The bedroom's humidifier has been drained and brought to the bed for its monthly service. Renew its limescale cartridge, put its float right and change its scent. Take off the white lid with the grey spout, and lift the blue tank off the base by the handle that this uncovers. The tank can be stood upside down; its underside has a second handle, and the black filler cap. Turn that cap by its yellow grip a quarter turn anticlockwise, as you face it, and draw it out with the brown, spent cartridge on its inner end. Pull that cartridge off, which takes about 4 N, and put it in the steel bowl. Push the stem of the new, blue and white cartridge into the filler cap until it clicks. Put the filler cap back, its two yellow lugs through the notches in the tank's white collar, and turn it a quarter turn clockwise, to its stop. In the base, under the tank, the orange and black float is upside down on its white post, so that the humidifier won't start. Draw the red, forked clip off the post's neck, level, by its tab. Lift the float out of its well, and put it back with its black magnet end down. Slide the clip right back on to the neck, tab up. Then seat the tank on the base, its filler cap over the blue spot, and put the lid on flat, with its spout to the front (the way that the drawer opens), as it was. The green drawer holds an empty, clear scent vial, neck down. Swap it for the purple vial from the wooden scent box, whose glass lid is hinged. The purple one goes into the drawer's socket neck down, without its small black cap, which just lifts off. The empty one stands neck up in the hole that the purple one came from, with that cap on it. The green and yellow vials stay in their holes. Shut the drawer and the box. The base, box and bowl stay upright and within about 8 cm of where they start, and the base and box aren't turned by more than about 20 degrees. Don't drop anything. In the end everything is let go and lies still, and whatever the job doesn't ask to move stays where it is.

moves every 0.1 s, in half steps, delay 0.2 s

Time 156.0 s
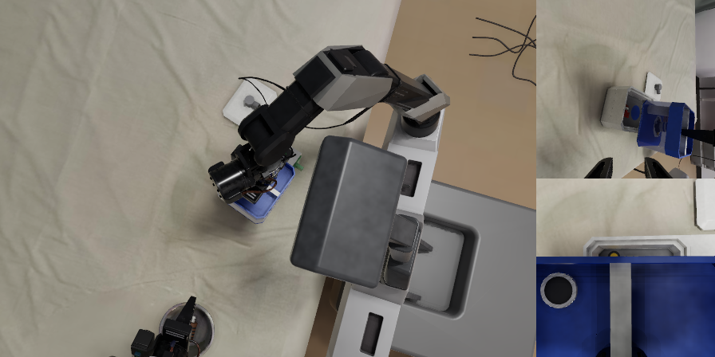C579 R494718291498600498557503582010 L461702230520564574519423561020

hold
R502496499
R503496501
R503496501
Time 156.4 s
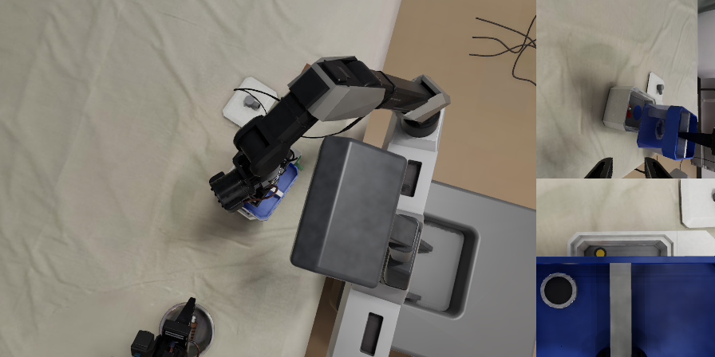C579 R495719291500600500558500582010 L461702229520564574518423562020

R503496501
hold
hold
hold
hold
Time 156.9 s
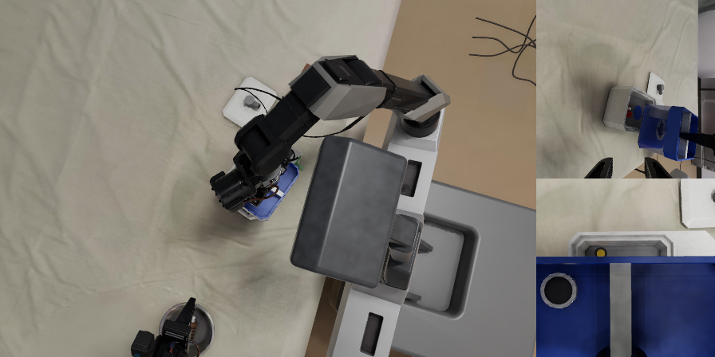C579 R495719291500600500557500582010 L461702229520564574518423562020

R476504515
R451506531
R449512532
R463518527
R489530517500500496491
R498536508500500496491
